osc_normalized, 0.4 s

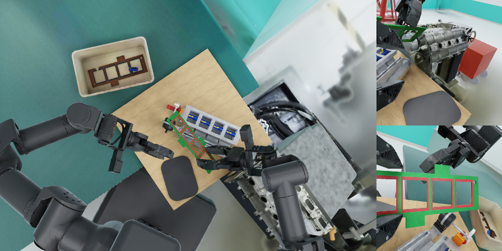R 340 -31 224, -40 80 -46, 63 -13 -77, 78. L 275 77 220, 6 -85 -52, -33 47 -82, 55. Camera 356 33 1532, 4 3 -100, 50 -87 0

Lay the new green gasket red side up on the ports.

[0.222, -0.090, -0.124, -0.112, -0.383, 0.169, -0.25, 0.016, -0.028, -0.204, 0.420, 0.154, 0.099, 0.00]
